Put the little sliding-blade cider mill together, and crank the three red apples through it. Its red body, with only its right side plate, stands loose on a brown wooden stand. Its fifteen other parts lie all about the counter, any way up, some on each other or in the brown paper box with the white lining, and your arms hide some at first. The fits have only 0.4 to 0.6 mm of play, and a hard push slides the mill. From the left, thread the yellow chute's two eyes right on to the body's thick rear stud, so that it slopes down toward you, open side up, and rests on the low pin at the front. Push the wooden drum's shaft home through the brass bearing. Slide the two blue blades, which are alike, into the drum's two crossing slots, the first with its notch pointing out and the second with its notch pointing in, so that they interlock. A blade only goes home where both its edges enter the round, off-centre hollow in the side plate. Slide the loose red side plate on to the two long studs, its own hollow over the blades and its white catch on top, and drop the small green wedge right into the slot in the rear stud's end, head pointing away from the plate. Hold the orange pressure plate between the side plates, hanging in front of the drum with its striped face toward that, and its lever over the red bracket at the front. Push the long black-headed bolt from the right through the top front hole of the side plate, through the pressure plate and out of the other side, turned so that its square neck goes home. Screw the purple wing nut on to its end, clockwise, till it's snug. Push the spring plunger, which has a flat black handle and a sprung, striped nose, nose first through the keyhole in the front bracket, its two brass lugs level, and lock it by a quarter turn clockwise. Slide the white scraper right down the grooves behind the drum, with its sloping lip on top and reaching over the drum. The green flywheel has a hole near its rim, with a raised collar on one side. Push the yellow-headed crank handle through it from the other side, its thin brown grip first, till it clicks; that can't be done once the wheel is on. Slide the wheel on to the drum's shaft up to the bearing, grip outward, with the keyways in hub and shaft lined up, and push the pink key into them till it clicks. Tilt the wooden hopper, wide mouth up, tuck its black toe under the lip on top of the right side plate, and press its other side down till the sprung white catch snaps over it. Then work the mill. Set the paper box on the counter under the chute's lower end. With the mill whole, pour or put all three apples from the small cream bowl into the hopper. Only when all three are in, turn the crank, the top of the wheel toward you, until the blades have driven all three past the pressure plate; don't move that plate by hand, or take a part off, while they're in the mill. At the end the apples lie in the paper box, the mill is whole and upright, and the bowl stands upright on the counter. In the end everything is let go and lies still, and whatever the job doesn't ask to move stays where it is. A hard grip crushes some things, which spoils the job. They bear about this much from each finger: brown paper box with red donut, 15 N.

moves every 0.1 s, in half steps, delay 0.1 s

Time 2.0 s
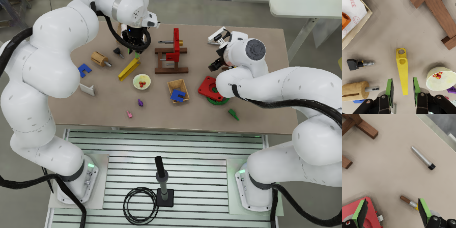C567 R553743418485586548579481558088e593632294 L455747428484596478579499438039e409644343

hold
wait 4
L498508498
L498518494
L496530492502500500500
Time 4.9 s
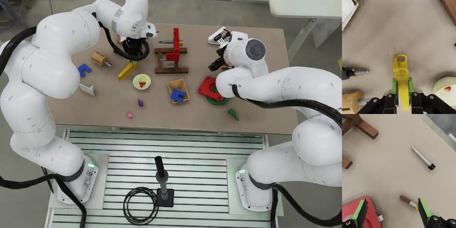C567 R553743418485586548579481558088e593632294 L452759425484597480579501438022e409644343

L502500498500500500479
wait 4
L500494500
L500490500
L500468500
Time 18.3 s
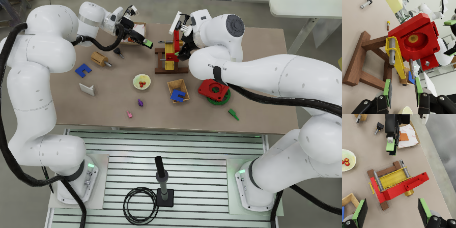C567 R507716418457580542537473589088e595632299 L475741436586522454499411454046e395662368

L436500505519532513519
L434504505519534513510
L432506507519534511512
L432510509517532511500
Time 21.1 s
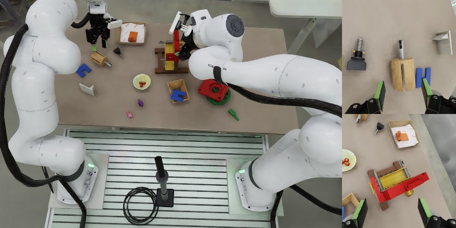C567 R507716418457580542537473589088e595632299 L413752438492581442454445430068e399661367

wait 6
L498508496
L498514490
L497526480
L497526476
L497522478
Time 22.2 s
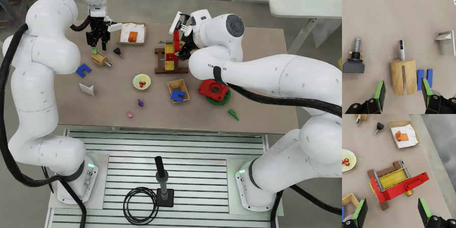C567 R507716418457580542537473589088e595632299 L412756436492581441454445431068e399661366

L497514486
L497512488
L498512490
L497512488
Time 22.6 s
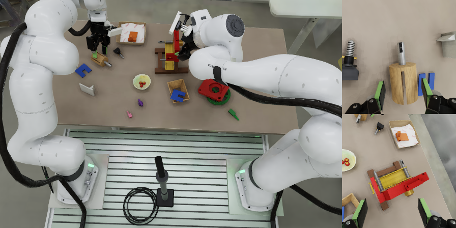C567 R507716418457580542537473589088e595632299 L412760433492581441454445430068e399659365

L498510490
L500506492
L500506492
L500508492
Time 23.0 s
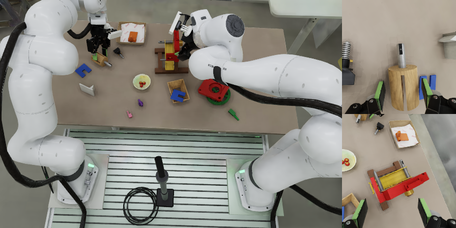C567 R507716418457580542537473589088e595632299 L412762432492581441454445430068e399658364

L498506494
hold
hold
hold
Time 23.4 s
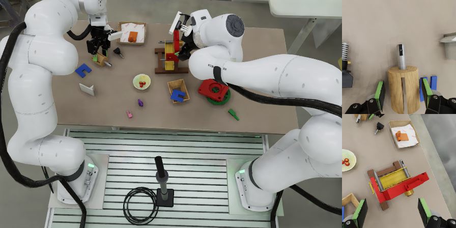C567 R507716418457580542537473589088e595632299 L411763431492581442454445430068e399658364

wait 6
L500500500500500500460
L500500500500500500460
L500500500500500500460
L500500500500500500460
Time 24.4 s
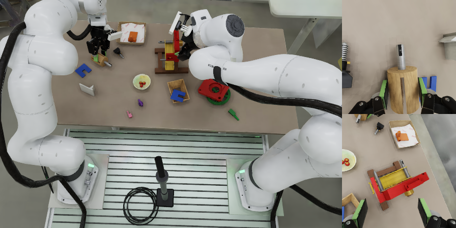C567 R507716418457580542537473589088e595632299 L411762431492581442454445430054e399658364

L502500500500500500460
L500500500500500500460
L500500500500500500460
hold
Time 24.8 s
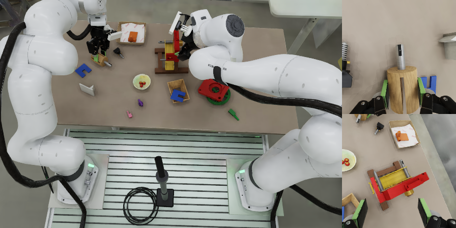C567 R507716418457580542537473589088e595632299 L411762431492581442454445430052e399657364

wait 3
L500494500
L500490500
L500468500
L500448500
L500442500
L500452498
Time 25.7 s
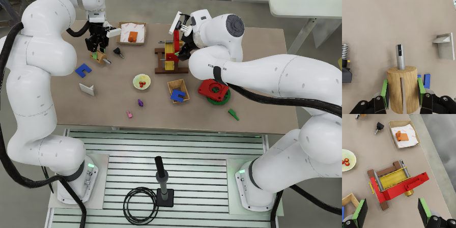C567 R507716418457580542537473589088e595632299 L411755431492581442454445430052e398656362

L500478500
L502494500
hold
hold
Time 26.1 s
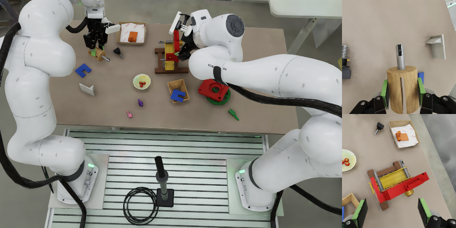C567 R507716418457580542537473589088e595632299 L411751431492581442454445430052e398655361

hold
hold
R500498496504500498500 L514494501502496500490
R500498490506500496500 L530492501506492498490
R501496482512502491500 L552486502512488495490
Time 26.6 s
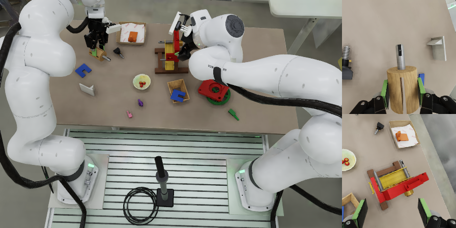C567 R507716418458580543536471589088e595632298 L413751431493581442455446429052e398654360

R505496478516502489500 L566484499516484495490
R505494478516504489500 L566484497516484497490
R505496476516504489500 L564486497516484497490
R503494478518504489500 L566486499516484495490
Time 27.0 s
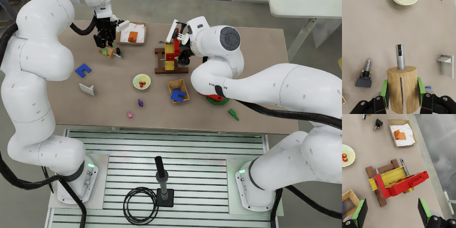C567 R507714413464578551535460585088e595632292 L426747431502587451462455419052e400650355

R503494474518504489500 L568486501516484493490
R503496484510502494500 L540492498510490498490
R503494486510504494500 L540492498510490498490
R503496484514502489500 L552488502514486495490
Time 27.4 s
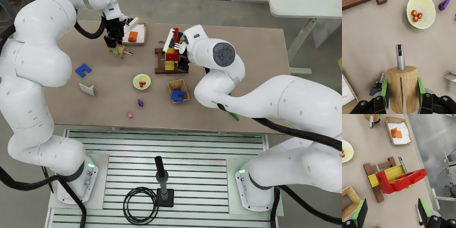C567 R508713409469575559533450580088e593633284 L438745432509591460469464412052e401646348

R503496472519504487500 L574482501518482495490
R503496480512504493500 L544490496510490498490
R503496486512502493500 L540494500510490496490
R503494484514502491500 L550490506514486495490
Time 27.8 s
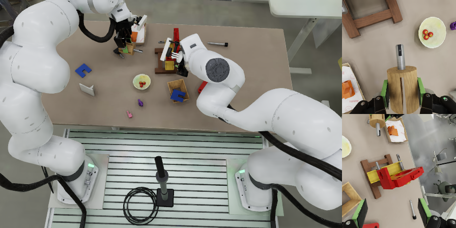C567 R508712404475570567531440574088e589635275 L449742432515594470477474406052e402643343

R503494474520504489500 L574482499518484495490
R503496480514502491500 L548488494510490498490
R502498490508502496500 L538492502510488498490
R502498496506502496500 L548490508514484495490
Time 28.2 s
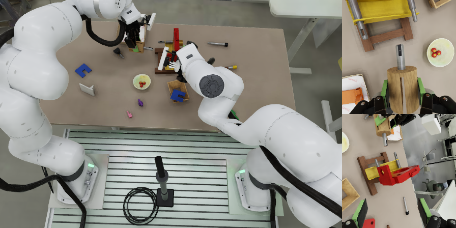C567 R508711400480565574527431567088e585638265 L460739432520596480485483403052e403641338

R499496488510502494500 L576482498518484495490
R501498488508502496500 L546490492510492498490
R502500498 L532494503508492498490
R502502504 L536492508510488498490
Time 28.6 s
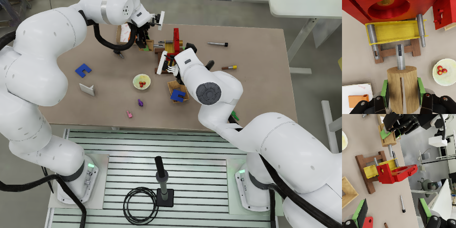C567 R509710398483562577526428564088e583640261 L472736432524597491494492400052e404639335

R498500504 L554490501512490497490
L538494496508494500490
L520498503504496500490
L518498503502496500490
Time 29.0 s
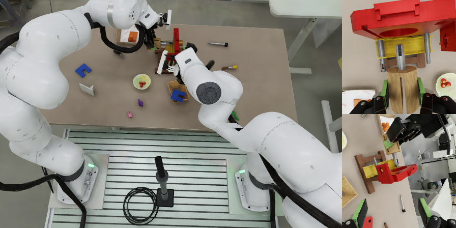C567 R509710398483562577526428564088e583640261 L480734433526597498500498400052e405639334

L524498501
L518500503
L512500503502500500490
L512500503
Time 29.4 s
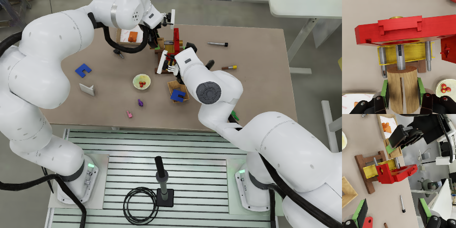C567 R509710398483562577526428564088e583640261 L484734433526597499501499400052e406640335

L516500501
L516500501
L510500504
L502500504
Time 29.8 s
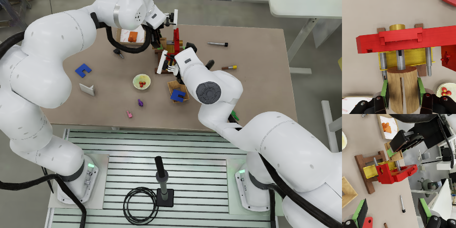C567 R509710398483562577526428564088e583640261 L487734433526596500501499400052e407640335

hold
hold
hold
hold
hold
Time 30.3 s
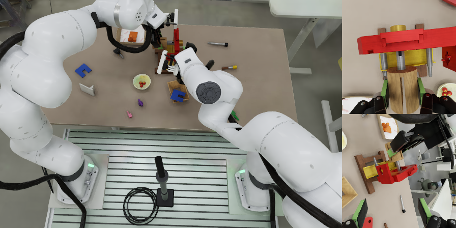C567 R509710398483562577526428564088e583640261 L487734433526597500501499400052e407640336

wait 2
L502502498
hold
L506502498
L508500500
L514500501
L516500501
L512500501
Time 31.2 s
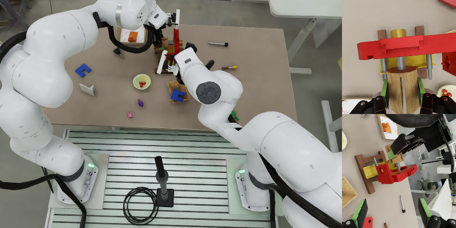C567 R509710398483562577526428564088e583640261 L489734433526597500501499400052e407641336

L508500500
hold
hold
hold
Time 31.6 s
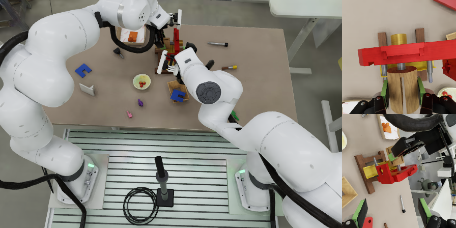C567 R509710398483562577526428564088e583640261 L490734433526597500501499400052e408641337

hold
L506500502
L512500501
L522500501
L524500501
L520500501
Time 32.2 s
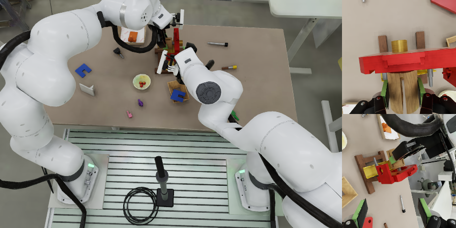C567 R509710398483562577526428564088e583640261 L493734433526596500501500400052e409642338

L516500501
L512500499
L514500499
L512500499
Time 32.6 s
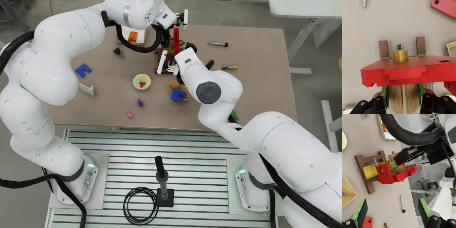C567 R509710398483562577526428564088e583640261 L497734433526597500501500400052e410643339

L510500502
L510500502
L504500500
hold
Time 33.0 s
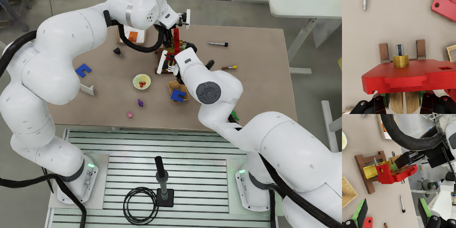C567 R509710398483562577526428564088e583640261 L499734433526597500501499400052e411643340

hold
hold
L502500500502498500516
L502500500502498500516
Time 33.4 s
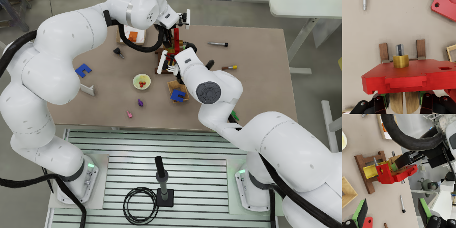C567 R509710398483562577526428564088e583640261 L499734433526597500502499400052e411643340

L502500500502500500516
L498500500500500500510
hold
hold
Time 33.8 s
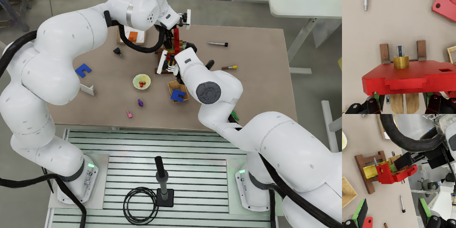C567 R509710398483562577526428564088e583640261 L499734433526597501502500400068e411643340

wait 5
L498494498
L498488498
L490466498
L482448501
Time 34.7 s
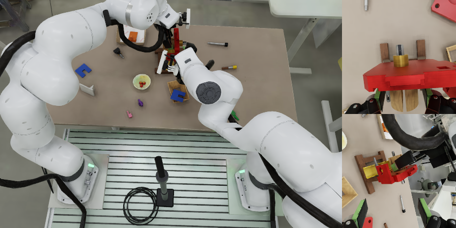C567 R509710398483562577526428564088e583640261 L499732433526597501502501400068e410642339

L466452498498488500500
L456472494496478500500
L445504491496468502500
L444516493496464502500
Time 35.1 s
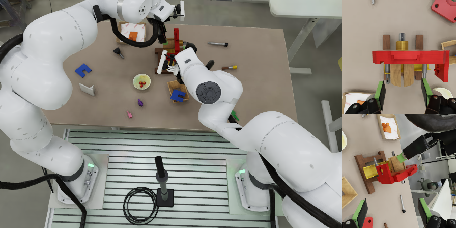C567 R509710398483562577526428564088e583640261 L491724432525597502514498401068e407639334

L440522491496462502507
L440522491496462502507
L440520491496462502508
L442520491496462502500
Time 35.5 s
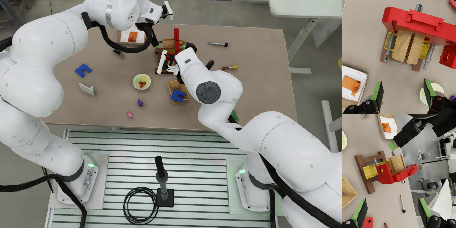C567 R509710398483562577526428564088e583640261 L478728431523597505541495409075e403637328

L440520493496462502500
L440520493496462502500
L440520491496462504500
L440520491498462504500
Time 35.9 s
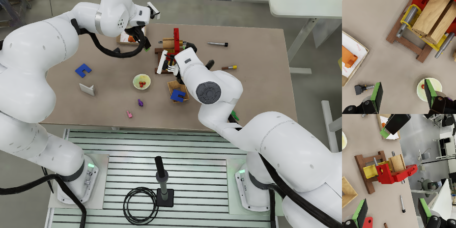C567 R509710398483562577526428564088e583640261 L465732429520598507565492425077e399635322

L440520493498462504500
L440520493496462502500
L440520493496462502500
L440518493496462502500
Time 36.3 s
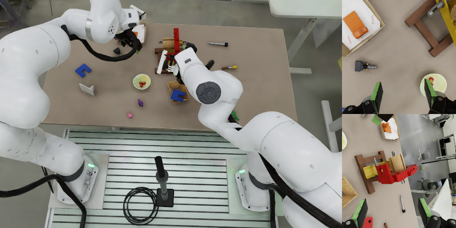C567 R509710398483562577526428564088e583640261 L453737427516598509584491447077e396634318

L440518491496462504500
L440518491496462504500
L440520493498462504500
L440520491498462502500
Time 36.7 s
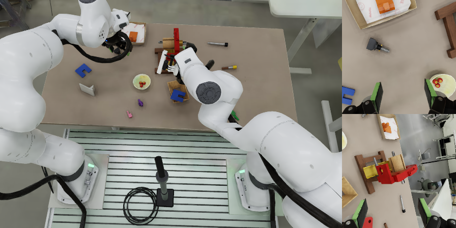C567 R509710398483562577526428564088e583640261 L440740425512599509596491473077e394633314

L440520491496462502500
L440518493496462502500
L440520493496462504500
L440518491496462504500
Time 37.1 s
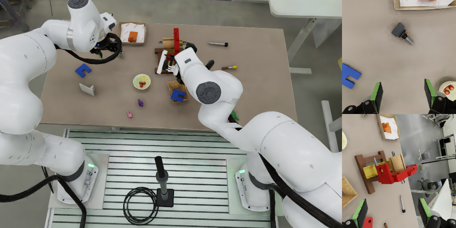C567 R509710398483562577526428564088e583640261 L427745423508599508600492502077e393633312

L440518491496462504500
L440518493496462502500
L440520493496462502500
L440520493496462504500
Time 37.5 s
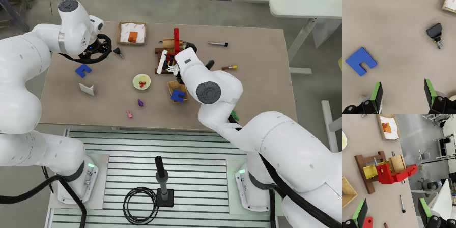C567 R509710398483562577526428564088e583640261 L413749420504600506594494535077e392633310

L440518493496462504500
L444516493496466504500
L464512496498480502500
L472510497498484502500
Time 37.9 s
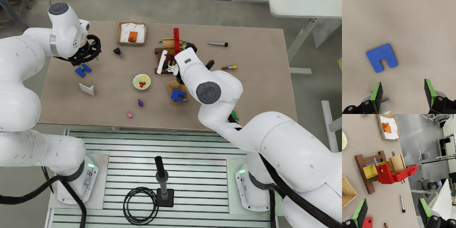C567 R509710398483562577526428564088e583640261 L402753419501600503583497555077e391633311

L476510499498480502500
L468510497498482502500
L476508499498486502500
L484504501498490502500
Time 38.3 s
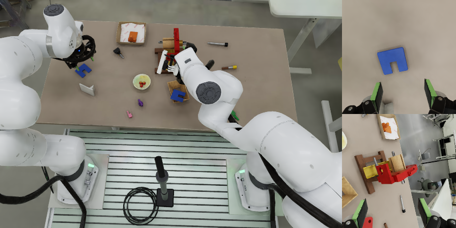C567 R509710398483562577526428564088e583640261 L397754418501600502575498566077e391633311

L486504501498492502500
L486504501500492502500
L484506501500492502500
L486506499500492502500
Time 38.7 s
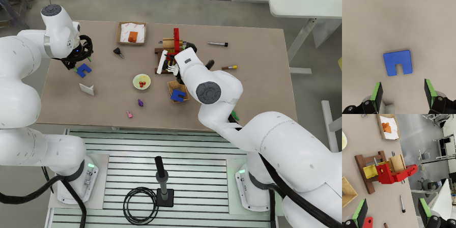C567 R509710398483562577526428564088e583640261 L394755417500600501571499570077e391633312

L486506501498490500500
L490504502
L496502502
hold
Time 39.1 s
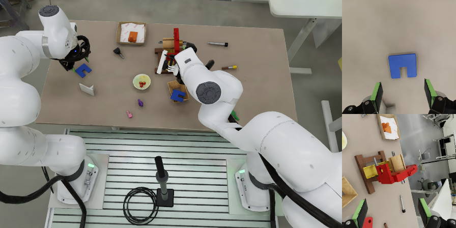C567 R509710398483562577526428564088e583640261 L392756417500600500568500573077e391633313

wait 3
L500508502
L500518502
L500534502
L500538502
L500534502
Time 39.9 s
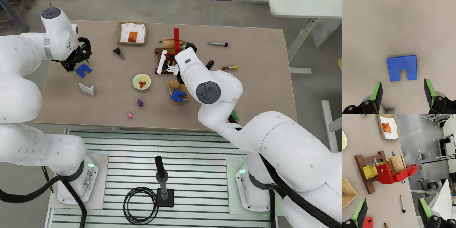C567 R509710398483562577526428564088e583640261 L392760417500600500568500573077e391633315

L500522502
L500518502
L500516502
L500516502
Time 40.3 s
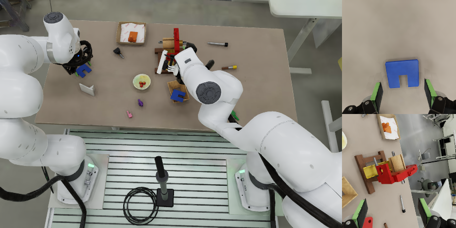C567 R509710398483562577526428564088e583640261 L392765417500600500568500573077e391634318

L500516502
L500514502
L500512502
L500512502
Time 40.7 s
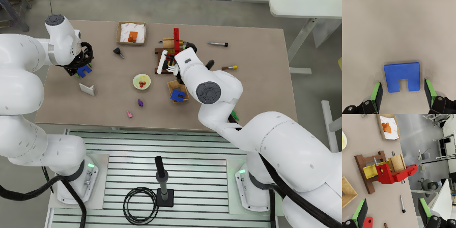C567 R509710398483562577526428564088e583640261 L392768417500600500568500573077e391634320

L500508500
L500504500
hold
hold
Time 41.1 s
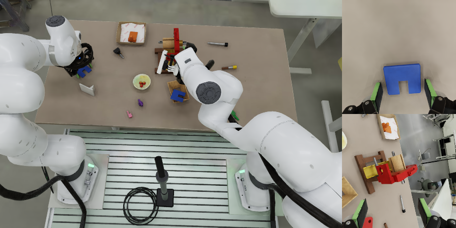C567 R509710398483562577526428564088e583640261 L392768417500600500568500573077e391634321

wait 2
L500502502
hold
L500502500500500500460
L500502500500500500460
L500502500500500500460
L500500500500500500460
